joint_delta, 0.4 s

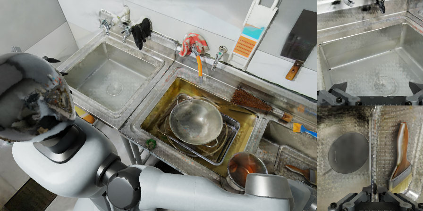R joints -123 -29 16 64 30 5 0, 453 -822 117, 51 -40 -76, 83 0 56, 10. L joints 143 -52 -114 -121 -53 34 51, 308 469 320, 76 -30 -58, -38 -92 -3, 102. Camera -53 -355 1132, 45 29 -85, 54 -84 -1

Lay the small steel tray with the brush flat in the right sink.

R341496600434530501520490
